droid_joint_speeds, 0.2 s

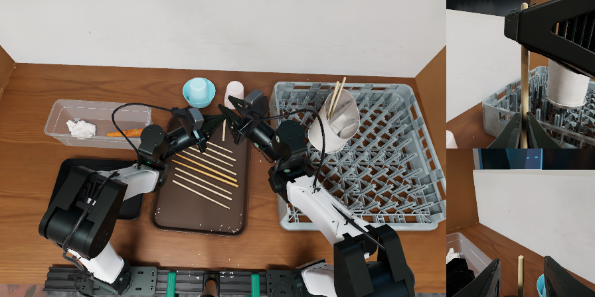R joints 21 85 46 44 -27 3, 396 -23 307, 68 73 7, 74 -68 -1, 30. L joints -21 104 43 70 41 -8, 391 -10 245, 48 -87 13, -87 -48 1, 4. Camera 8 -4 869, 43 -2 -90, 2 -100 3

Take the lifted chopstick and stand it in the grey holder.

[0.00, 0.00, 0.00, 0.00, 0.00, 0.00, 1.00, 0.00, 0.00, 0.00, 0.00, 0.00, 0.00, 1.00]
